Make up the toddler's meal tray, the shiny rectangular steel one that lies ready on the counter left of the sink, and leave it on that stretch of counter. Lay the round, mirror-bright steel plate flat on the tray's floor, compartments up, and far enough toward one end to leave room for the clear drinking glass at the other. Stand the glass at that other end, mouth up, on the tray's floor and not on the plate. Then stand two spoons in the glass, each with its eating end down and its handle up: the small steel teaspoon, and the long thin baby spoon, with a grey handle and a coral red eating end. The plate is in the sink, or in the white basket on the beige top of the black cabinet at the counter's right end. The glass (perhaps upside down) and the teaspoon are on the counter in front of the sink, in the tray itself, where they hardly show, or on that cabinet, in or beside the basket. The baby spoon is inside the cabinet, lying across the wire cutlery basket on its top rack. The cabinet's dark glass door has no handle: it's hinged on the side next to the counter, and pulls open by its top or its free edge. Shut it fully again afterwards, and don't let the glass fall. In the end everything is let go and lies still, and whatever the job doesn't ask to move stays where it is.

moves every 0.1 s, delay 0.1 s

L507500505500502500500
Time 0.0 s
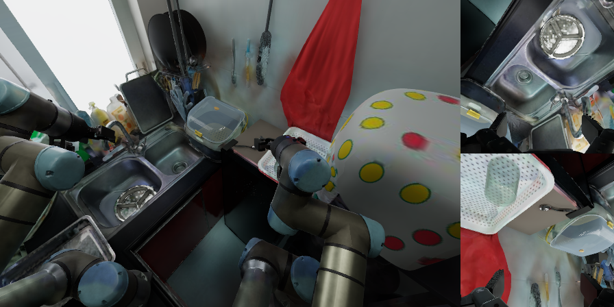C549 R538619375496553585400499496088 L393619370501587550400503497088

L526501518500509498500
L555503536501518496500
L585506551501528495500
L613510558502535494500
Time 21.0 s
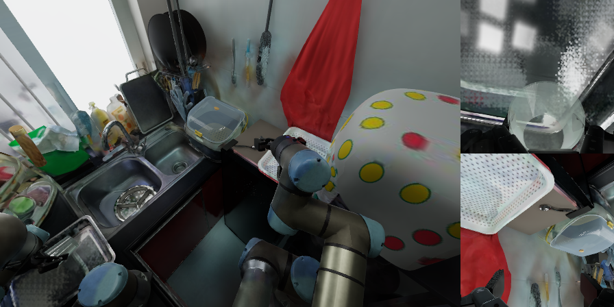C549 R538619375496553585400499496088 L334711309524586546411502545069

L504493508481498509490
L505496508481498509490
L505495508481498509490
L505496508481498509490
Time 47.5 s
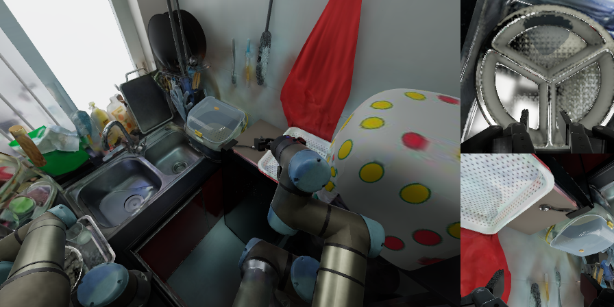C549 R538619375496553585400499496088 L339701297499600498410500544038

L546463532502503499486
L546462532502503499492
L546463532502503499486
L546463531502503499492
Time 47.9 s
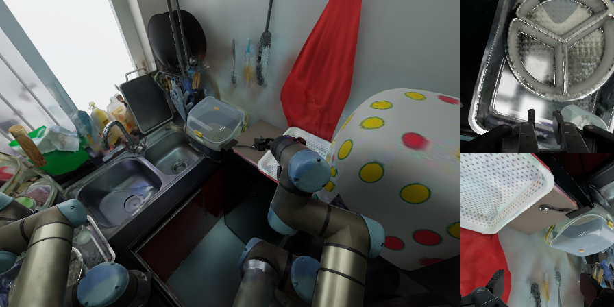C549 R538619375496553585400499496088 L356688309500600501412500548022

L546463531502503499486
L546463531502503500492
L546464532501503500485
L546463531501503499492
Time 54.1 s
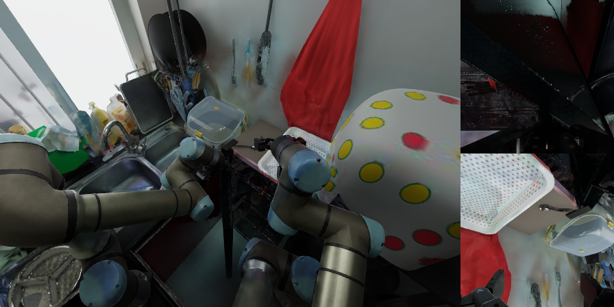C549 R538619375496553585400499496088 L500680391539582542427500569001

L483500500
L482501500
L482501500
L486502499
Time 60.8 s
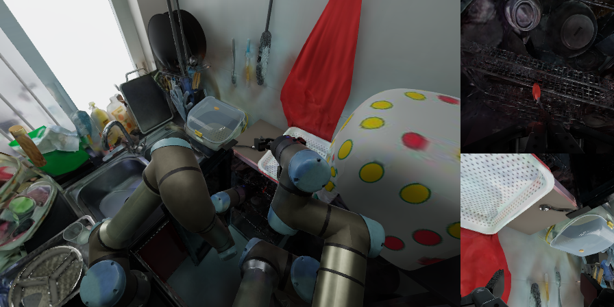C549 R538619375496553585400499496088 L540718388562553558424526559003

L511507510499500501536
L511507510500499501522
L511507510500499501509
L510507510
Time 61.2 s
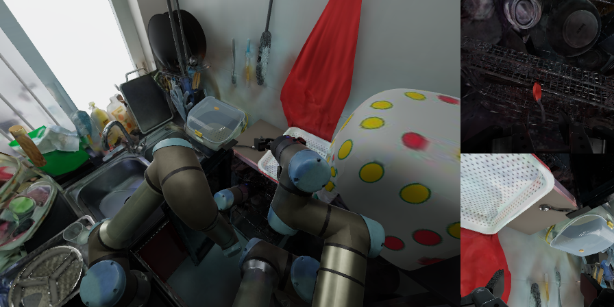C549 R538619375496553585400499496088 L544721392562554558423526558039

L509507509
L508506508
L507506506
L506505506
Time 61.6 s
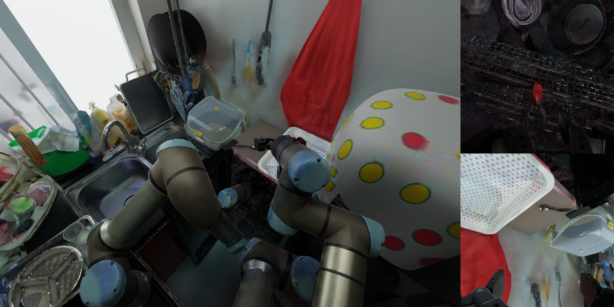C549 R538619375496553585400499496088 L547722395561554558423526558039

L505506505
L505505505
L505505504
L505504504
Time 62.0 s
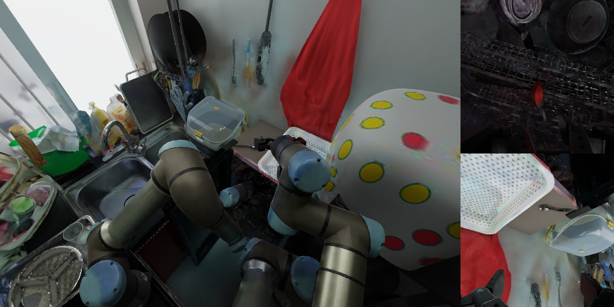C549 R538619375496553585400499496088 L549724397561554558423526558039

L504504503
L503504503500500500494
L503504503500500500494
L503503503500500500495
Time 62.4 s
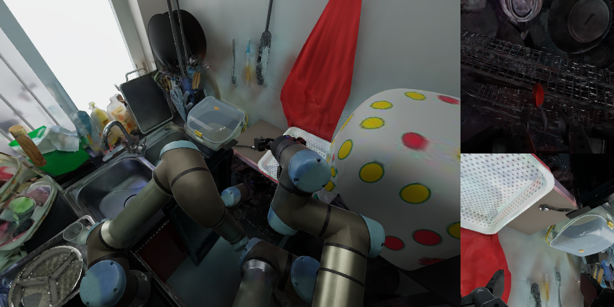C549 R538619375496553585400499496088 L550725398561554558423526558033

L503503502
L502503502
L502503502
L502502502
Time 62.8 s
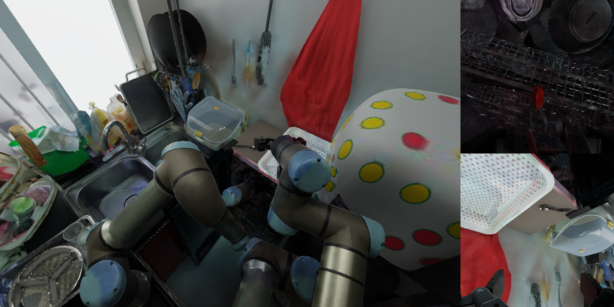C549 R538619375496553585400499496088 L551726399561554558423526558033

L502502502
L501503501
L501503501
L502503501
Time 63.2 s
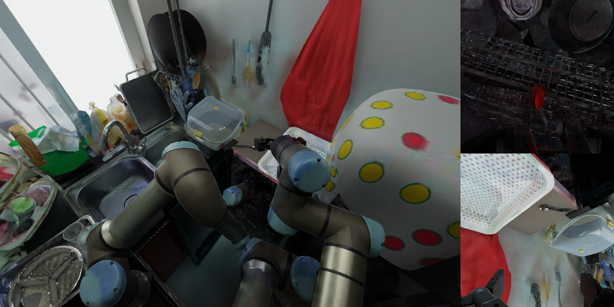C549 R538619375496553585400499496088 L551727399561554558423526558033

L502501502
L502502502
L502502502
L502503502
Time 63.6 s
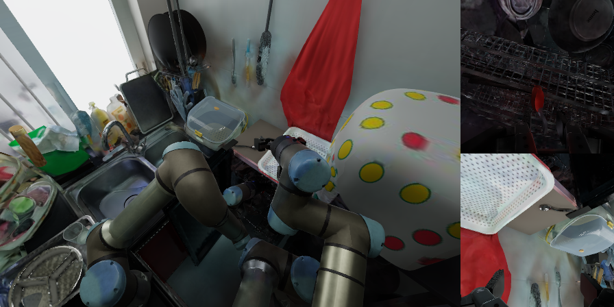C549 R538619375496553585400499496088 L552727400561554558423526558033

L501502501
L501502501500500500468
L501501500500500500468
L501501500500500500470
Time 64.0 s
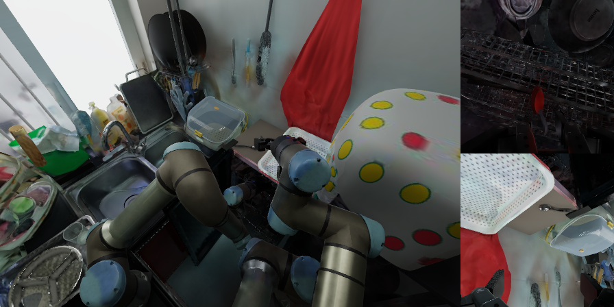C549 R538619375496553585400499496088 L552727400561554558423526558013

L500500500500500500488
L500501500500500500492
L500501500500500500492
L500500500500500500492
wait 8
L491490492
L483480483
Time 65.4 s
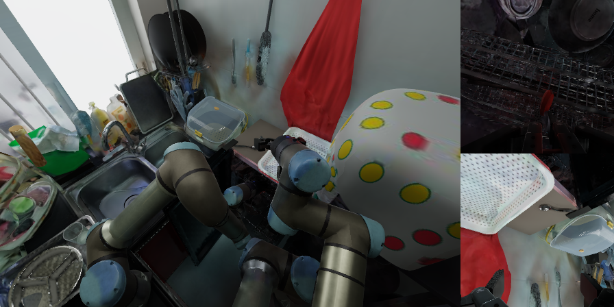C549 R538619375496553585400499496088 L551727400561554558423526558009

L482478482
L487485487
L490491491
L490490490500500500492
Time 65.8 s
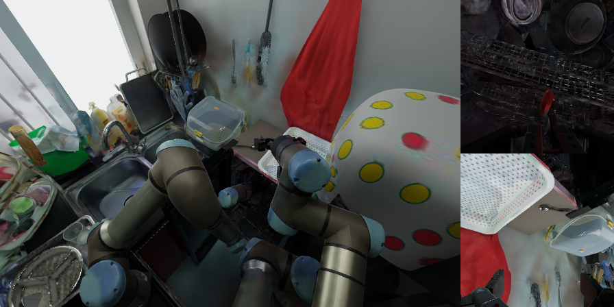C549 R538619375496553585400499496088 L546722394561554558423526558009

L490490490
L490490490
L491491491
L480482483500499503492
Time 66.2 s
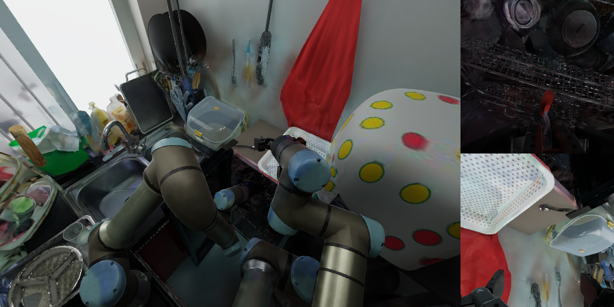C549 R538619375496553585400499496088 L542719390561554558423525558009

L468473476500499506492
L459466470500498509492
L459465471499498509492
L458465471499498510492
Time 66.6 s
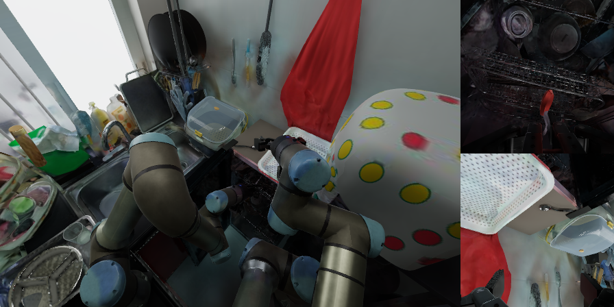C549 R538619375496553585400499496088 L529709380554561558419518556009

L458465472499498510492
L458465472500498510492
L458465471500498510492
L458464476500499509492
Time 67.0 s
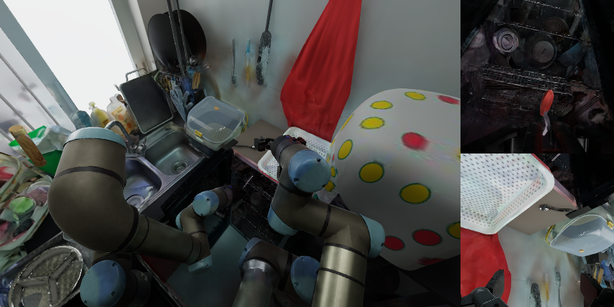C549 R538619375496553585400499496088 L514696369544568559416507554009

L458464481499499508492
L459463492499499506492
L459462498499499504492
L460461510500500503492
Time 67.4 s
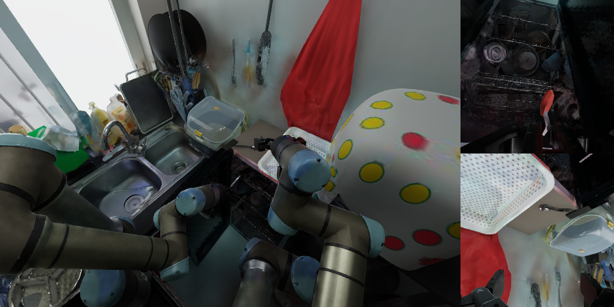C549 R538619375496553585400499496088 L498683365537573558415501553009

L460460516499501502492
L461459522
L461458522499502500492
L461458522
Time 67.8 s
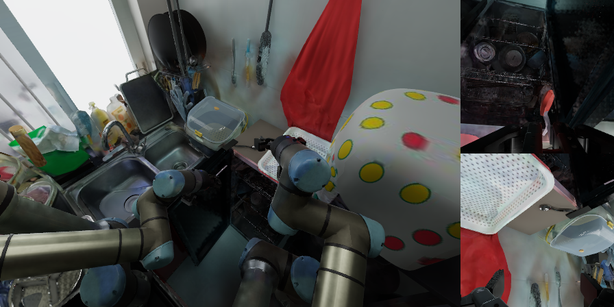C549 R538619375496553585400499496088 L483668371536574557416499554009

L461458522499502500492
L475474514
L490489507
L501500500
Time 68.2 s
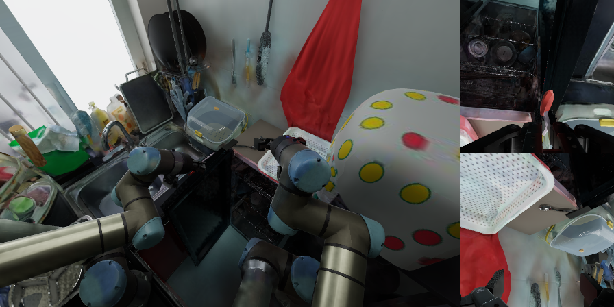C549 R538619375496553585400499496088 L473658376537575556416500555009

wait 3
L497500501
L489502504499500502492
L477505508498500503492
L464508511497501505492
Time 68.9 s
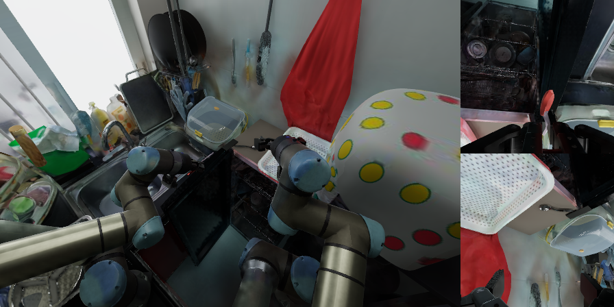C549 R538619375496553585400499496088 L470659377535576555416499555009

L452510513497501505492
L442512512496501506492
L435513510496501506492
L429513506495502505492
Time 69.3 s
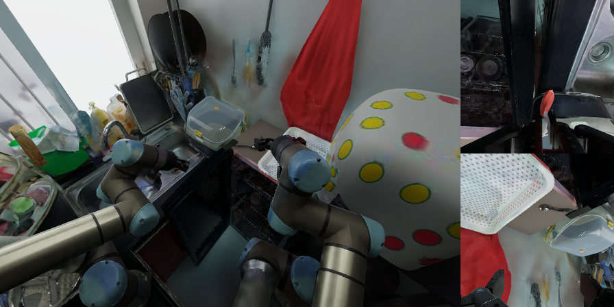C549 R538619375496553585400499496088 L450663381530581551417496556009

L425512501495502503492
L423511495495501502492
L424509490496501501492
L426507485497502499492
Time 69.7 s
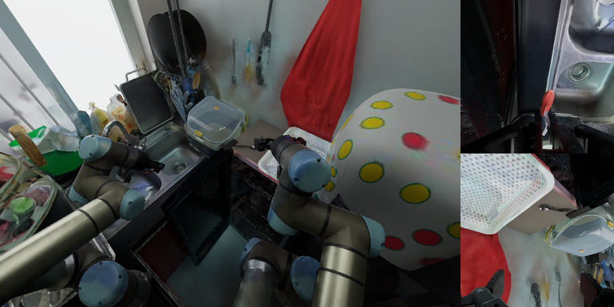C549 R538619375496553585400499496088 L422667379529585545419497558009

L430504480499502497492
L435501476500501496492
L441499474502500496492
L448497474503500496492
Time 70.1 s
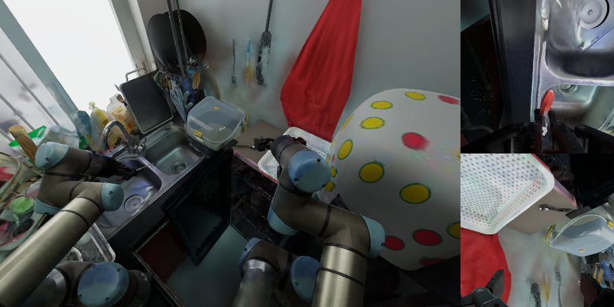C549 R538619375496553585400499496088 L398668370533584544419501559009

L455495474504500496492
L461494475504499496492
L467494478505499497492
L475493483505499497492
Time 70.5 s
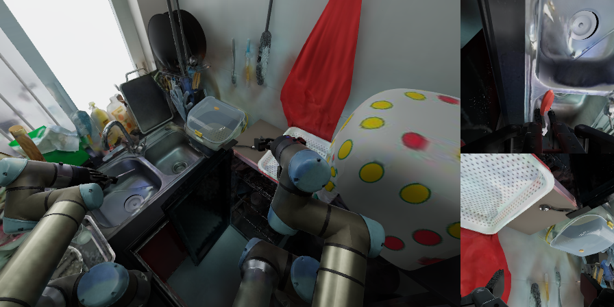C549 R538619375496553585400499496088 L383666361536579549419501558009

L482495487504499498492
L490497492503499499492
L495499496
hold
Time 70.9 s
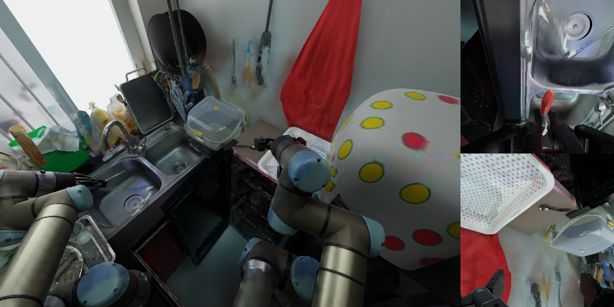C549 R538619375496553585400499496088 L378664357537577553418500558009

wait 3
L498501500
L492503499499500500492
L483507496498501501492
L474511493497501501492
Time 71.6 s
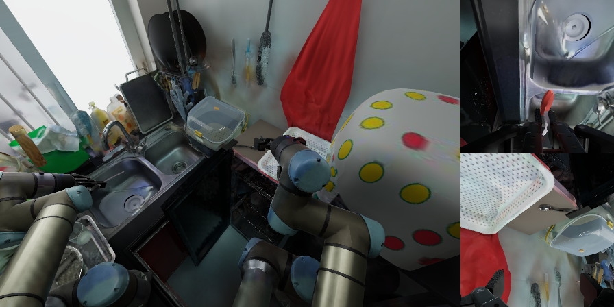C549 R538619375496553585400499496088 L376666356537577552419500558009

L466515489497501501492
L460518485497500501492
L454520480497501501492
L451522475
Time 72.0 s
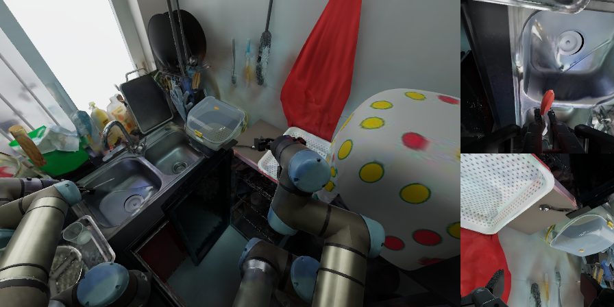C549 R538619375496553585400499496088 L362672351536580548419501559009

L449523470498501498492
L449524464499501497492
L450524459500501496492
L452525454502500496492
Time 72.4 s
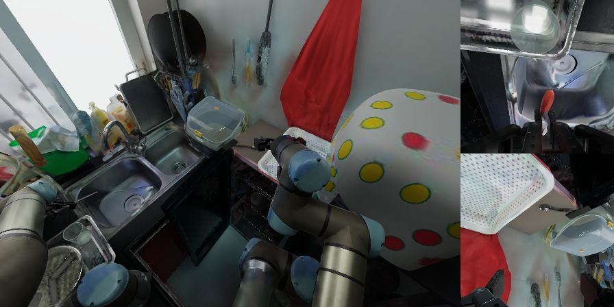C549 R538619375496553585400499496088 L344681337539579547420504560009

L456524451504499495492
L460524449506499495492
L465522449507499495492
L470521449507498496492
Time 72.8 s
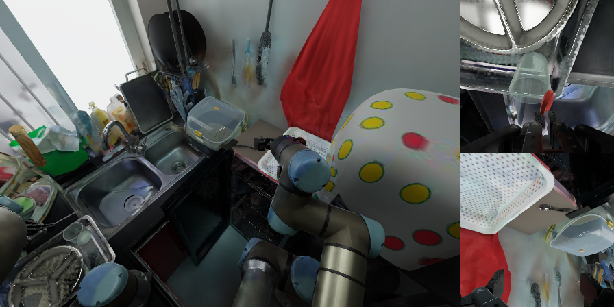C549 R538619375496553585400499496088 L329690318543573552420505559009

L475519451508497497492
L481517455508497497492
L485514461508497498492
L489511468507498498492
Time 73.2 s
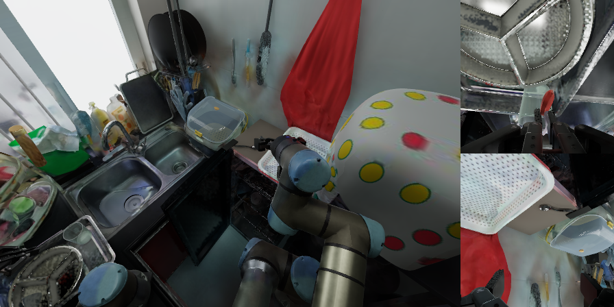C549 R538619375496553585400499496088 L322696301544566561418502557009

L492509476505498499492
L495505485503499499492
L498502494
hold
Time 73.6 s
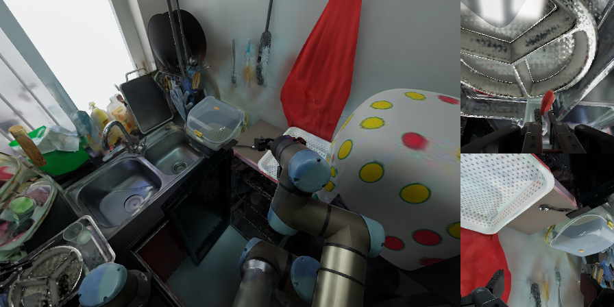C549 R538619375496553585400499496088 L320698295543563565417500555009

hold
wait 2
L500506501
L501512502
L502516503
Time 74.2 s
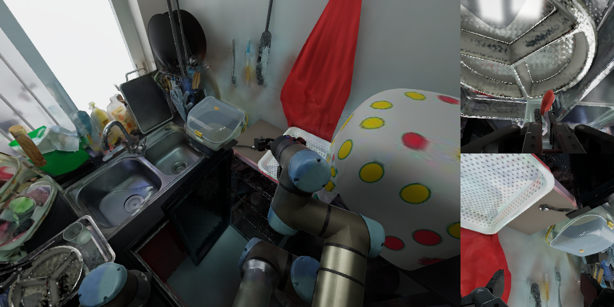C549 R538619375496553585400499496088 L320700295543563565417500555009

L503515503501500500492
L502514503
L502513503
L501508502
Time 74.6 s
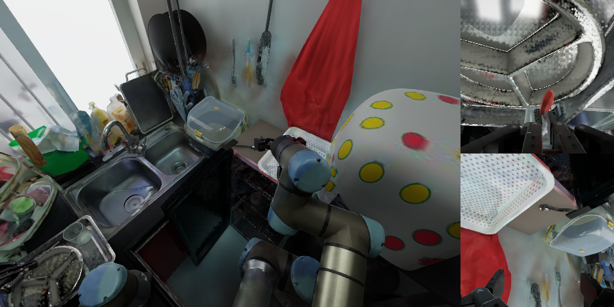C549 R538619375496553585400499496088 L321705296543562565417500555009

L501508501
L501508501
L501510501
L501508501
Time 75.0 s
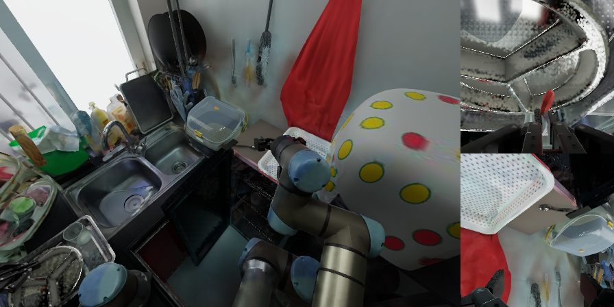C549 R538619375496553585400499496088 L321708297543562565417500555009

L501507501501500499492
L501507501
L501506501
L500506500
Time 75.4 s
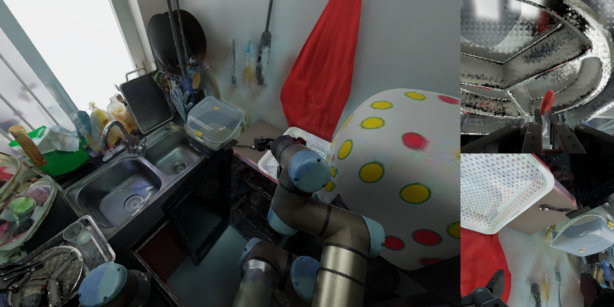C549 R538619375496553585400499496088 L321711297544561566417500555009

L501504500
L501504500
L501504500
L500504500
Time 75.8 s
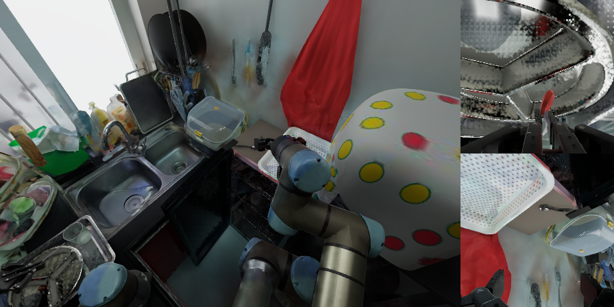C549 R538619375496553585400499496088 L321712297544561566417500555009

L500504500
L500503500
L500503500
L500503500
